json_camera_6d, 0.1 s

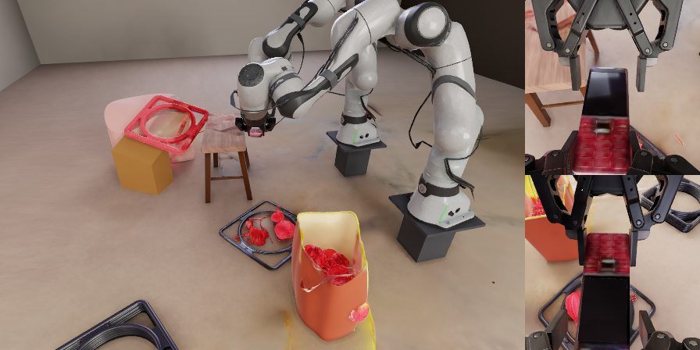R -18 -189 1217, -2 99 -13, -100 -2 2, 70. L -23 -158 1154, 2 30 95, 100 1 -3, 49. Camera 935, 0 -84 -54
{"right": {"position": [-0.018, -0.189, 1.217], "rotation": [-0.019, -0.127, -0.992, -1.000, -0.016, 0.022], "gripper": 0.070}, "left": {"position": [-0.023, -0.158, 1.154], "rotation": [0.016, -0.953, 0.303, 1.000, 0.008, -0.028], "gripper": 0.049}}

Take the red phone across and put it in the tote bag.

{"right": {"position": [-0.018, -0.203, 1.219], "rotation": [-0.019, -0.127, -0.992, -1.000, -0.015, 0.021], "gripper": 0.071}, "left": {"position": [-0.023, -0.158, 1.154], "rotation": [0.015, -0.953, 0.303, 1.000, 0.007, -0.028], "gripper": 0.009}}
